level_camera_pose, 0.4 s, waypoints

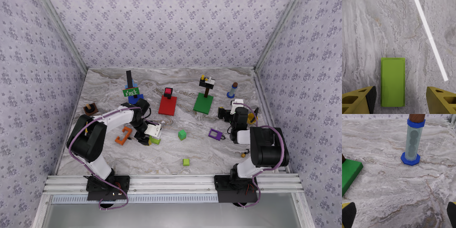R 328 886 549, 9 45 89, 100 -4 -8, 93. L -106 913 386, 41 89 -19, -34 -4 -94, 51. Camera 957, -1 86 50, 100 1 0
R582722387509545589600496492093 L473728346541589481466496406051

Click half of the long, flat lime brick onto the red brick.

R582722387509544589600496492093 L476730348543589484466500406052
